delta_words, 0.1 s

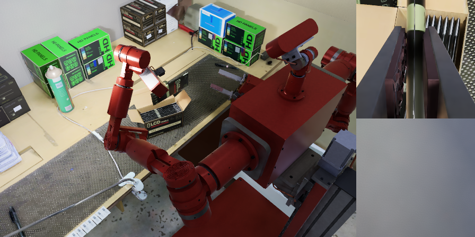R 158 762 944, -92 -30 25, 23 -93 -27, 94. L -62 746 875, 35 82 44, 56 19 -80, 8. Camera 977, 0 72 69, 100 0 0

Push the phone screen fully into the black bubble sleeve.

R right 0 L left 34 down 1 near 1 tipaway 2 cw 4 tipleft 1 close 8
